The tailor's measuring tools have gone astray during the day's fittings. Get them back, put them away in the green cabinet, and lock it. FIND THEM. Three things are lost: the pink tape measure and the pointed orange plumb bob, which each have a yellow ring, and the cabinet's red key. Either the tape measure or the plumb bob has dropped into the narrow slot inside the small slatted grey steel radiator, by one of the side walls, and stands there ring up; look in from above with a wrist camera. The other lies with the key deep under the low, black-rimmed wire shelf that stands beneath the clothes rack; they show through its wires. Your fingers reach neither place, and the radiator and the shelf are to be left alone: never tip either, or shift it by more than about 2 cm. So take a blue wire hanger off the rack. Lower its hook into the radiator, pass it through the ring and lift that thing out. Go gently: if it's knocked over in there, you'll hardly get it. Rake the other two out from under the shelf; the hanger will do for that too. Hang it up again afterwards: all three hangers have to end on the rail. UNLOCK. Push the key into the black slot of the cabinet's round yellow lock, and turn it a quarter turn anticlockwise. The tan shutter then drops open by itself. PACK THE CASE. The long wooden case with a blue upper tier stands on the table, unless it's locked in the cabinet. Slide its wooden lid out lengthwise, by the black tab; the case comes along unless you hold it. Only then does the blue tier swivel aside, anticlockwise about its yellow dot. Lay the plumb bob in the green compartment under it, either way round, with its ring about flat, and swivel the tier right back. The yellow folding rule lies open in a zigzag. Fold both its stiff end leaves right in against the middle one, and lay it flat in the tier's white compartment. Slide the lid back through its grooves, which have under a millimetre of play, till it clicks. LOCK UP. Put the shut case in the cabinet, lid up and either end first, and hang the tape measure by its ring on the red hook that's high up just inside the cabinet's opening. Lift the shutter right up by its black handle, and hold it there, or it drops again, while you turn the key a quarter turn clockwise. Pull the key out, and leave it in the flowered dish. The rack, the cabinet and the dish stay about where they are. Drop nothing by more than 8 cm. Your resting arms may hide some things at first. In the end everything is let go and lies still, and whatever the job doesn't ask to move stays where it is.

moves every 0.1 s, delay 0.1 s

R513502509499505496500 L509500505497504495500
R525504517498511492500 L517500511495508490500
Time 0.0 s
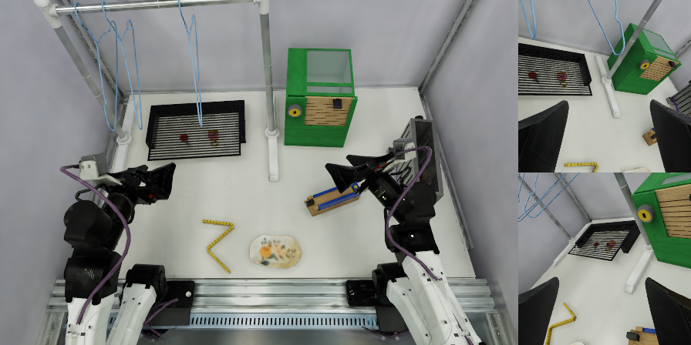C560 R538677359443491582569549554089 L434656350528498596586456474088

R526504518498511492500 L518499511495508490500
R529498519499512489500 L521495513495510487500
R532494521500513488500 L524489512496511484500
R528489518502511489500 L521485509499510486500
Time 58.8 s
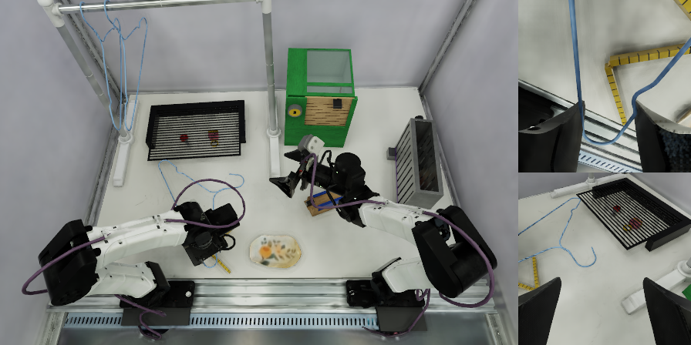C560 R502700368414508550550500587084 L451736322486596522586501551052

R500502501 L502499500
hold
hold
hold
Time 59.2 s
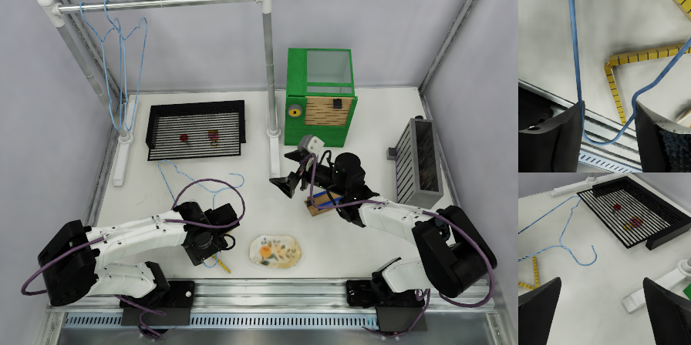C560 R502700368414509550550500587084 L451735322486596523586501551052

hold
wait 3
L503500498494500498490
L505500496489500497490
L504500501488501496490
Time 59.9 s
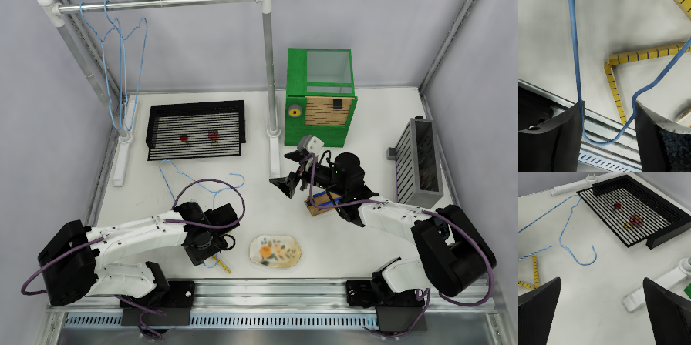C560 R502701368414509550550501587084 L452735322487597522586501550052

L503500508489502497490
L501499517494506497490
L500499525498508497490
L497500529501510497490
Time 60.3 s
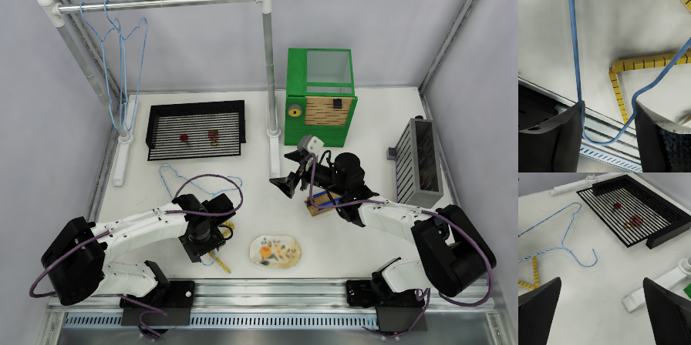C560 R502701368414509550550501587084 L450736323486598513586505551052

L495501532502510497490
L494501534502511498490
L492502536503511498490
L491502537503512499490
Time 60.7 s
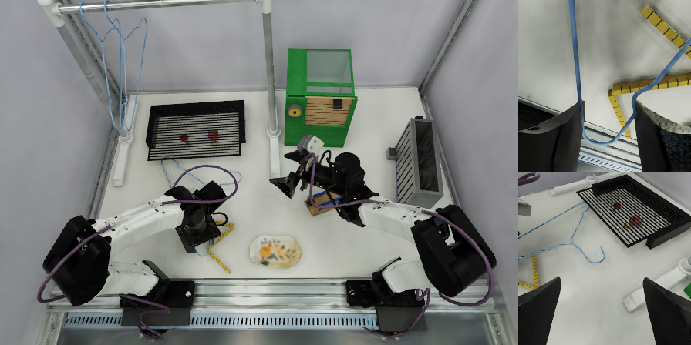C560 R502701368414509550550501587084 L446738330487598513589505545052

L491502539504512498490
L490501540504512499490
L489501542505511499490
L489501542505511498490
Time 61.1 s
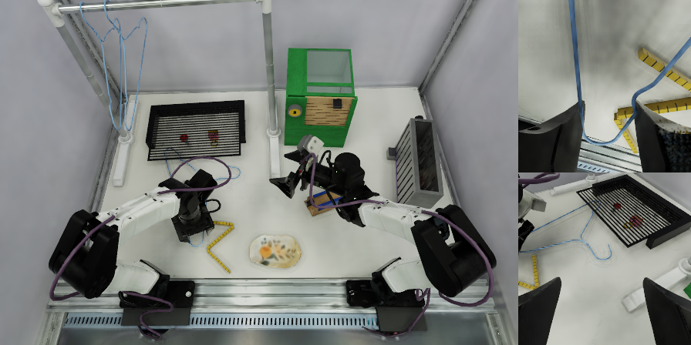C560 R502701368414509550550501587084 L441739338488598514592506539052

L488501542505511498490
L494500533504509498490
L495499531503508498490
L497498529503506497490
